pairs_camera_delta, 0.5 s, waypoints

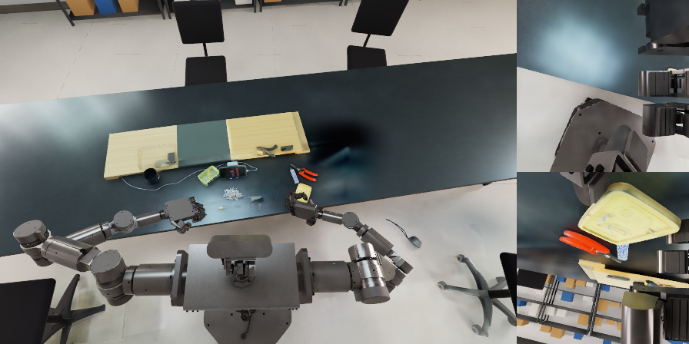R 233 140 1375, 24 -54 81, 89 45 3, 67, tips -59 -53 144, -80 -135 144, -50 -142 139, -5 -90 64. L -307 235 1215, -5 71 70, 61 -54 59, 9, tips -57 97 113, -55 109 109, -30 131 119, -11 105 32. Camera 1317, 2 -47 -88

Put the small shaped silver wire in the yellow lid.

R: position x=+2 y=-1 z=+3 rotation rx=-0.8 ry=-0.1 rz=+0.2 grip=-1 thumb thumb_x=+1 thumb_y=+0 thumb_z=+0 index index_x=+0 index_y=+1 index_z=+0 middle middle_x=+0 middle_y=+0 middle_z=+0 ring ring_x=+0 ring_y=+0 ring_z=+0 | L: position x=+0 y=+0 z=+0 grip=+1 thumb thumb_x=+0 thumb_y=+1 thumb_z=-1 index index_x=+0 index_y=+0 index_z=+0 middle middle_x=+0 middle_y=-1 middle_z=+0 ring ring_x=+0 ring_y=+0 ring_z=+0
